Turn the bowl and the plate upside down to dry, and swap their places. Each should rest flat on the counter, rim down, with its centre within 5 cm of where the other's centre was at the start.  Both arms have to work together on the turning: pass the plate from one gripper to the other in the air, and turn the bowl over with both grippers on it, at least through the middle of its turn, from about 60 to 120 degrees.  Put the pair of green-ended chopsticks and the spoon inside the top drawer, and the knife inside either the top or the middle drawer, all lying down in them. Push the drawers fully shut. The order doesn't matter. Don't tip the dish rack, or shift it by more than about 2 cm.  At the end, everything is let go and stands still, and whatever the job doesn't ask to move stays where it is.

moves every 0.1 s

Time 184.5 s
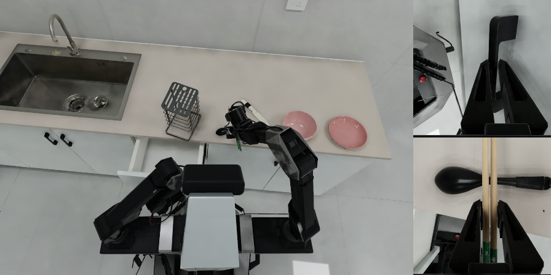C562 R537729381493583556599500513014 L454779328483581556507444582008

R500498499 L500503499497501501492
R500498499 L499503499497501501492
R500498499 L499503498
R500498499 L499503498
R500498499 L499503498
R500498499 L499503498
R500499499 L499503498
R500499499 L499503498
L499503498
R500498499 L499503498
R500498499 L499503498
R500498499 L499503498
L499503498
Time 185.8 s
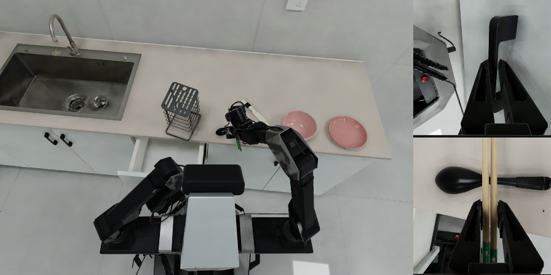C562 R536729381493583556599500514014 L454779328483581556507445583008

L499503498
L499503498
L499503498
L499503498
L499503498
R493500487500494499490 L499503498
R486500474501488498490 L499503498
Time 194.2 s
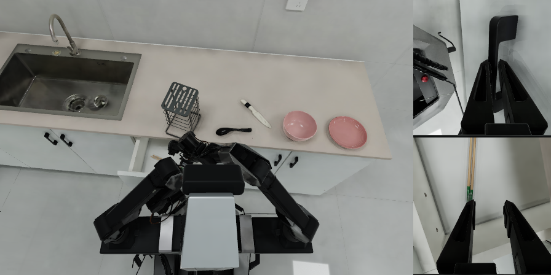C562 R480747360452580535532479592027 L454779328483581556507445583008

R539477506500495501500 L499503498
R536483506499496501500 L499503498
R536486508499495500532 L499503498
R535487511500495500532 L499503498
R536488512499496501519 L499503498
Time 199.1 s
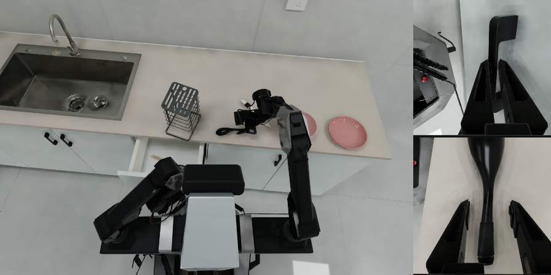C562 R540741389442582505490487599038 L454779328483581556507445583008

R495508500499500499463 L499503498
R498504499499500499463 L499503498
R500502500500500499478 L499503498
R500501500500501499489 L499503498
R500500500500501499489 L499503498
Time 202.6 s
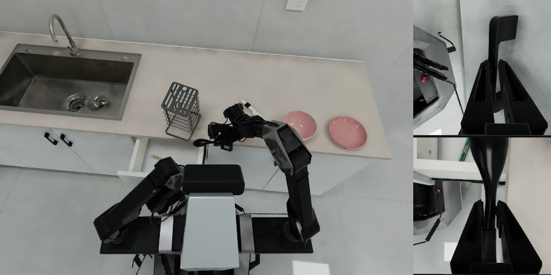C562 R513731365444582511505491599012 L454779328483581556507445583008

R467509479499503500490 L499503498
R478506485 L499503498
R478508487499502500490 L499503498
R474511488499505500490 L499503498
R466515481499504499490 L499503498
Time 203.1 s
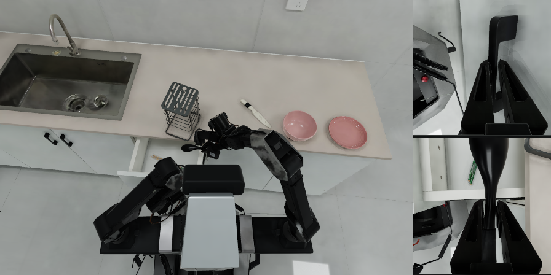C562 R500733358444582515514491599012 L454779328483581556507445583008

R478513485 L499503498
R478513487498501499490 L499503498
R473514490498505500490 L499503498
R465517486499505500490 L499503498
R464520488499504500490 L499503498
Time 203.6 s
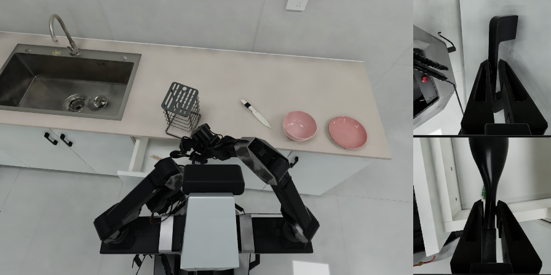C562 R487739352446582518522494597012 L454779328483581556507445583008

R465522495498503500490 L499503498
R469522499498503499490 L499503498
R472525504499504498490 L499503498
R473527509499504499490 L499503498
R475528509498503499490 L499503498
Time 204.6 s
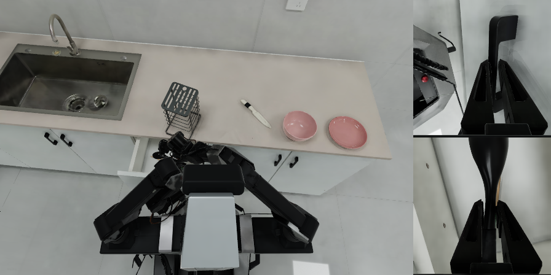C562 R465761359447582521532496595012 L454779328483581556507445583008

R498542507499500498490 L499503498
R501542507 L499503498
R502539506 L499503498
R502534505 L499503498
R502527503 L499503498
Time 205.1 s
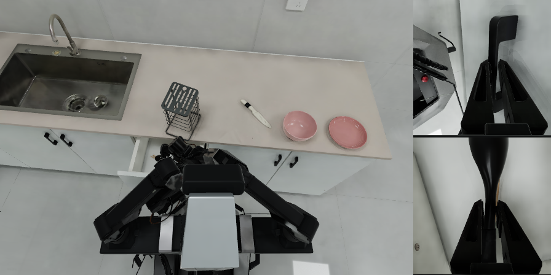C562 R464777362449583521533496594012 L454779328483581556507445583008

R501522502 L499503498
R501518501 L499503498
R500515501 L499503498
R500513500 L499503498
R501512500 L499503498
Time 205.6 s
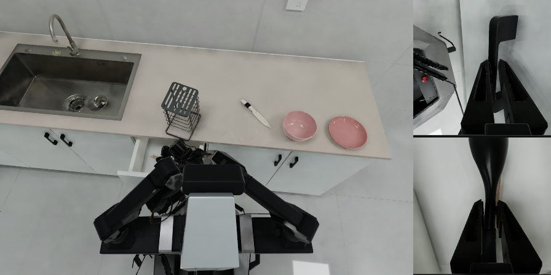C562 R464783363449583522533496594012 L454779328483581556507445583008

R501512500 L499503498
R501511501 L499503498
R501511500 L499503498
R501508500 L499503498
R501506499499499500517 L499503498
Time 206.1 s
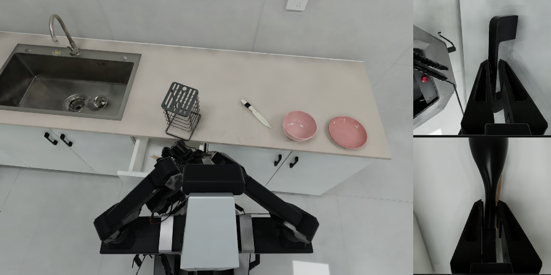C562 R464787363449583521533496594013 L454779328483581556507445583008

R500503499499500500517 L499503498
R501503500500500500514 L499503498
R501503499 L499503498
R501503499 L499503498
R501503499 L499503498
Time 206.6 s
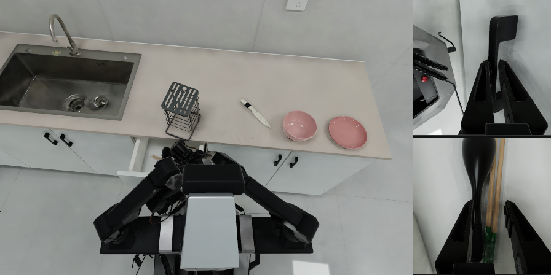C562 R464787364448583521533496594028 L454779328483581556507445583008

R500502499 L499503498
R500502499 L499503498
R501503499 L499503498
R501503499 L499503498
R501503499 L499503498
R501502499 L499503498
R501503499 L499503498
R501502499 L499503498
R501502499 L499503498
R501502499 L499503498
R501502499 L499503498
R500503499 L499503498
R500503499 L499503498
R501503499 L499503498
R501502499 L499503498
R501503499 L499503498
R501486497 L499503498
R501470495 L499503498
R500452493 L499503498
R500443493 L499503498
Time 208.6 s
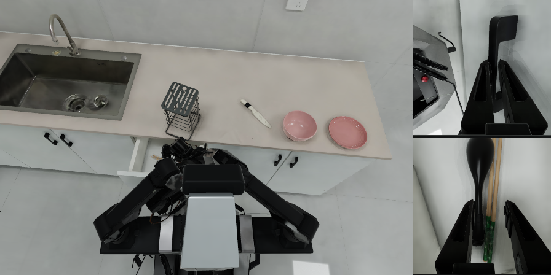C562 R465776362449583521533497594028 L454779328483581556507445583008

R505441489 L499503498
R510443487 L499503498
R519446489 L499503498
R525448491 L499503498
R534457496500502500500 L499503498
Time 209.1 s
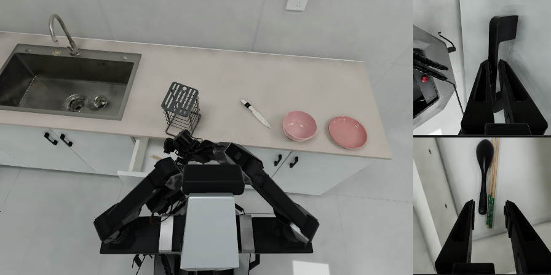C562 R474752357449583522534496594028 L454779328483581556507445583008

R541465503500505501500 L499503498
R542477507499505501500 L499503498
R539485509499505501500 L499503498
R536490510500505500500 L499503498
R535492511500505500500 L499503498
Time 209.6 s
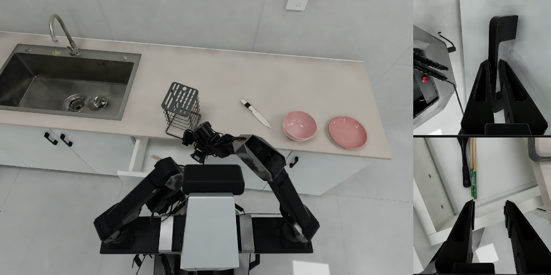C562 R492743361451583526543497590028 L454779328483581556507445583008

R535491513500505500500 L499503498
R536492514500506500500 L499503498
R522494509500503501500 L499503498
R521495510500503501540 L499503498
R526495514500503500540 L499503498
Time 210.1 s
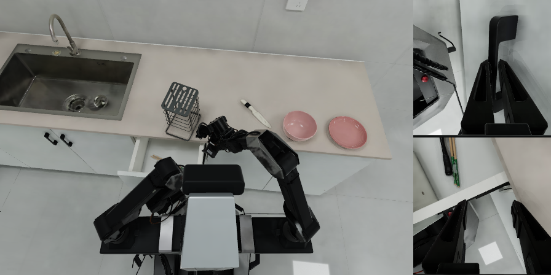C562 R506740367453583529549497587052 L454779328483581556507445583008

R533494519500505500530 L499503498
R522496513500504500511 L499503498
R521497512499503500500 L499503498
R524497515499502500500 L499503498
R532495522499505500500 L499503498
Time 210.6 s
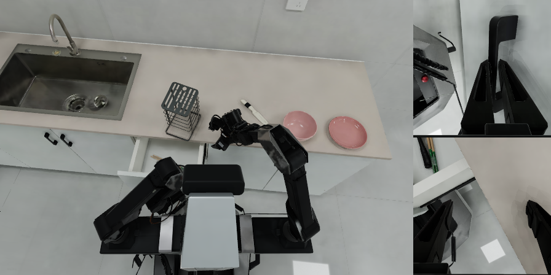C562 R519738375455583532556498583071 L454779328483581556507445583008

R521496515500503500500 L499503498
R519495514500503501500 L499503498
R523495517500503501500 L499503498
R531494523500504500500 L499503498
R521496516 L499503498
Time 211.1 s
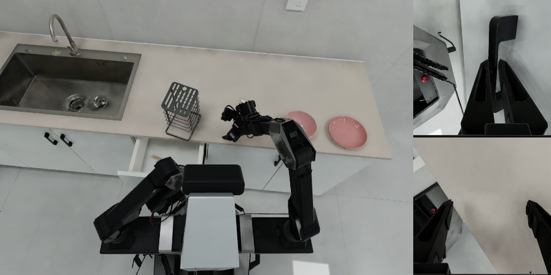C562 R531735384457583536561498579071 L454779328483581556507445583008

R520498514500503500500 L499503498
R524498515499503500500 L499503498
R532497520499505500500 L499503498
R522499514499504500500 L499503498
R521500511499503500500 L499503498
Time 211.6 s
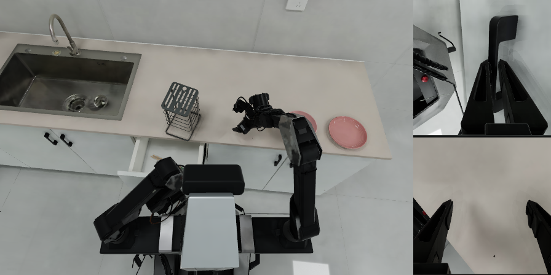C562 R542733392459583539566498575071 L454779328483581556507445583008

R525499513499503500500 L499503498
R533497518499505501500 L499503498
R522499512499503501500 L499503498
R522500511499503500500 L499503498
R525499513499503500500 L499503498
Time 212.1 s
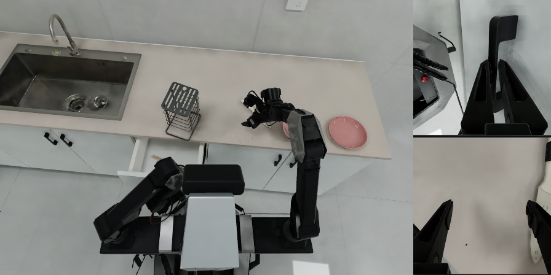C562 R553731398461583541571499571071 L454779328483581556507445583008

R531498517499505500500 L499503498
R523500512499504500500 L499503498
R517501509 L499503498
R515501507499501500500 L499503498
R515501508499502500500 L499503498
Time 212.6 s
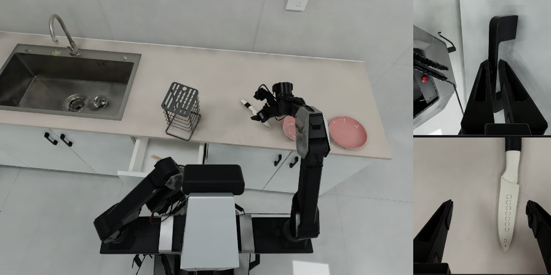C562 R564729404464583543575499566071 L454779328483581556507445583008

R514501507499502500500 L499503498
R510502506 L499503498
R508502504499501501500 L499503498
R506503503 L499503498
R507502503 L499503498
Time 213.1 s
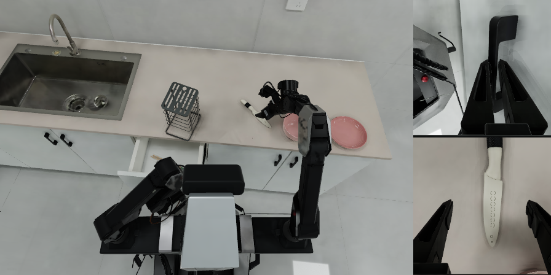C562 R568728407464583544577499564071 L454779328483581556507445583008

R507502503499501500500 L499503498
R507502503 L499503498
R503503501 L499503498
R502504500 L499503498
R500504499 L499503498
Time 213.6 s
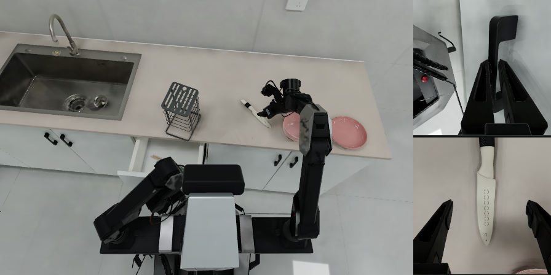C562 R570728408465583544577499563071 L454779328483581556507445583008

R500504499 L499503498
R500504499 L499503498
R500503500 L499503498
R500503500 L499503498
R500504499 L499503498
R500504499 L499503498
R500503500 L499503498
R500503500 L499503498
R500504499 L499503498
R500504499 L499503498
R500503499 L499503498
R500503500 L499503498
R495516504499499500479 L499503498
R490530509499499500479 L499503498
R491529507498499500488 L499503498
R491528504 L499503498
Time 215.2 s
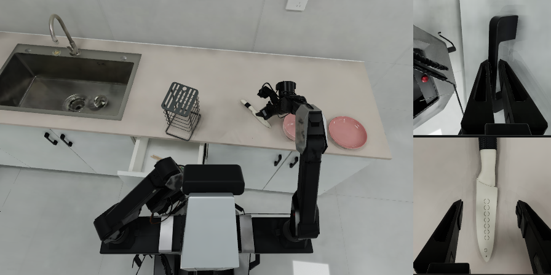C562 R568735410465583544577499564051 L454779328483581556507445583008

R492525507 L499503498
R491523508 L499503498
R491522506 L499503498
R495514504499499500460 L499503498
R498507502500500500460 L499503498
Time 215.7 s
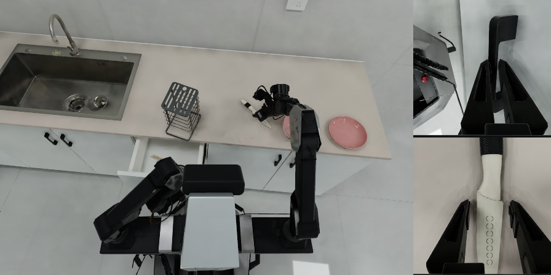C562 R565743413465583543577500564032 L454779328483581556507445583008

R499503500500500500464 L499503498
R499502500500500500474 L499503498
R499502499500499500474 L499503498
R499502499499499500474 L499503498
R497495497 L499503498
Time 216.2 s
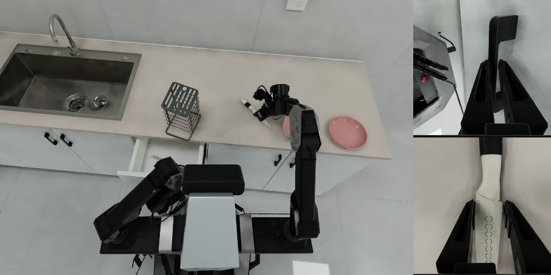C562 R565743413465583543577500564027 L454779328483581556507445583008

R496488495 L499503498
R491480492500498500490 L499503498
R488474489501497500490 L499503498
R483470483501496500490 L499503498
R481470478501495500490 L499503498
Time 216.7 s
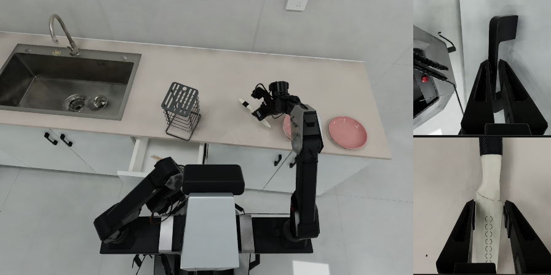C562 R561733408463583542575500567027 L454779328483581556507445583008

R487480485501497500490 L499503498
R494491494 L499503498
L499503498
R500502499 L499503498
L499503498
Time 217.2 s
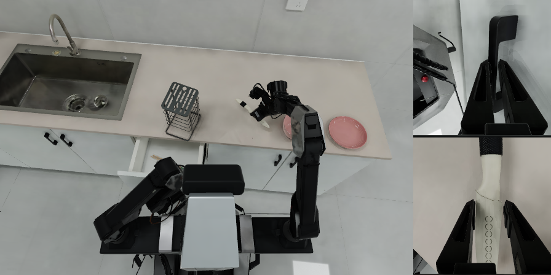C562 R558729405462583542573499568027 L454779328483581556507445583008

L499503498
L499503498
L499503498
L499503498
L499503498
L499503498
L499503498
L499503498
L499503498
L499503498
R490500489501498500490 L499503498
R480500478501497500490 L499503498
R473498470502495499490 L499503498
R480493480503496500490 L499503498
R482493479503497500490 L499503498
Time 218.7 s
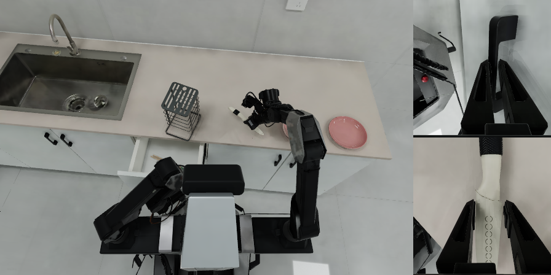C562 R550731395461583540570498572027 L454779328483581556507445583008

R479495477503497500490 L499503498
R473495470503495500490 L499503498
R480494479502496500490 L499503498
R482495480502497500490 L499503498
R479495477503497500490 L499503498
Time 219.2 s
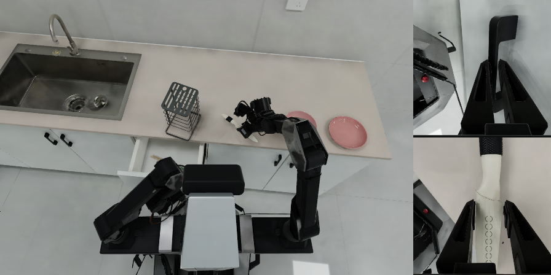C562 R541731385460582541566496575027 L454779328483581556507445583008

R473496470503495499490 L499503498
R480495479502496500490 L499503498
R481495480503496500490 L499503498
R479495477503497500490 L499503498
R472495470503495500490 L499503498
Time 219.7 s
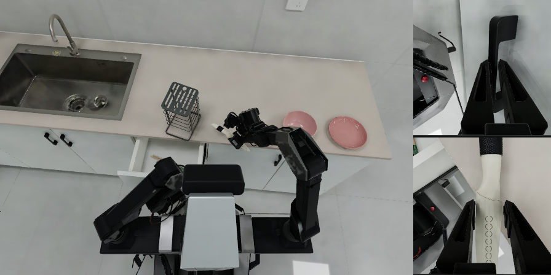C562 R531731372458581541562492578027 L454779328483581556507445583008

R480495480503496500490 L499503498
R481495480502496500490 L499503498
R478495477502497500490 L499503498
R472495471503495501490 L499503498
R480495479503496501490 L499503498
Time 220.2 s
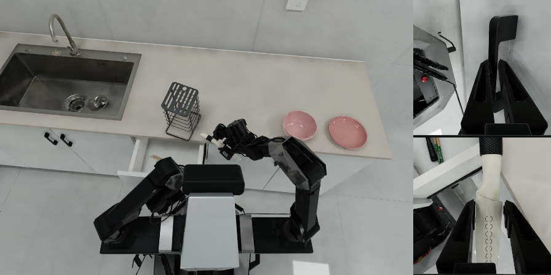C562 R520730361456580540557490582027 L454779328483581556507445583008

R480498482502496500490 L499503498
R474499482503497500490 L499503498
R469500478503496500490 L499503498
R467506484502496500490 L499503498
R466513491501497500490 L499503498
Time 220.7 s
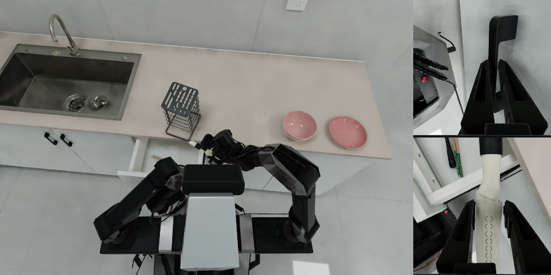C562 R508731353455579541553486584027 L454779328483581556507445583008

R467514496501497500490 L499503498
R468516500 L499503498
R467517506 L499503498
R466520508 L499503498
R477515505 L499503498
